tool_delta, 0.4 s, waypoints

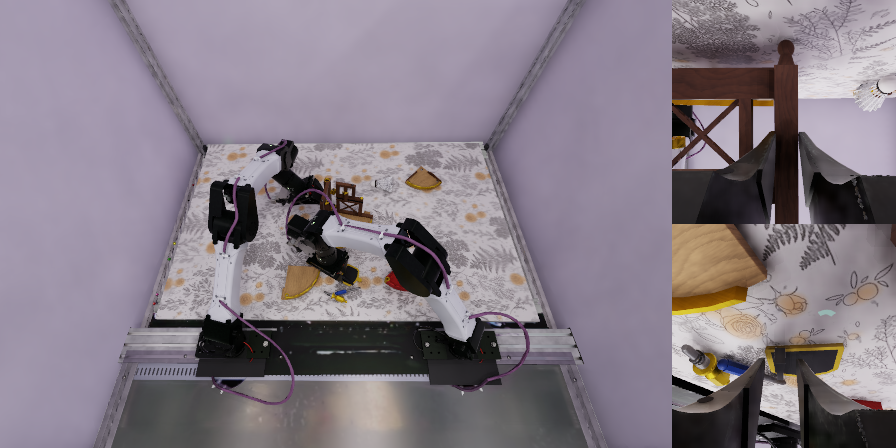R -4 836 317, 6 100 -3, 54 -1 84, 26. L -50 778 550, 62 77 -14, 22 1 98, 18. Camera 858, -2 86 51, 100 2 0

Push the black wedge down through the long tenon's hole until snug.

R499500503500499500499 L500500500499500500482
